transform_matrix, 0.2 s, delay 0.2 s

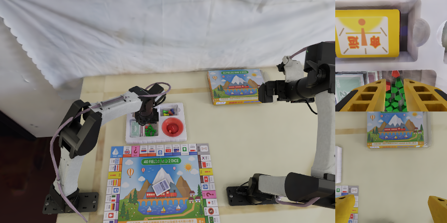R 268 -395 320, 47 0 -88, 0 -100 -1, 94. L 337 59 36, 16 -1 -99, 2 -100 1, 21. Camera -116 -10 874, 51 -2 -86, -4 -100 0
right matrix: 0.884 -0.003 0.468 0.268 -0.005 -1.000 0.003 -0.395 0.468 -0.005 -0.884 0.320; gripper: 0.094
left matrix: 0.987 0.021 0.161 0.337 0.022 -1.000 -0.005 0.059 0.161 0.009 -0.987 0.036; gripper: 0.021

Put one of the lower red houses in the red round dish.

right matrix: 0.883 -0.003 0.469 0.268 -0.005 -1.000 0.003 -0.395 0.469 -0.005 -0.883 0.320
left matrix: 0.988 0.025 0.155 0.338 0.026 -1.000 -0.003 0.059 0.155 0.007 -0.988 0.033; gripper: 0.022
